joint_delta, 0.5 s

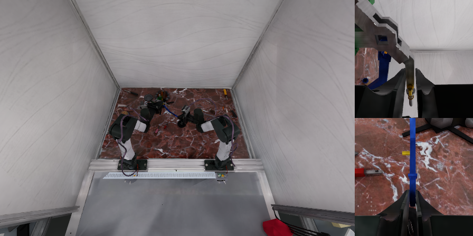R joints 27 107 40 51 -31 -10, 361 -22 75, 49 84 -24, 87 -49 3, 8. L joints -20 106 35 72 1 -92, 433 116 173, 94 -34 3, -1 4 100, 10. Camera -178 4 964, 51 -1 -86, 0 -100 1

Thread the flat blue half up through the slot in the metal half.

R498506502507496498492 L500500500500500500490
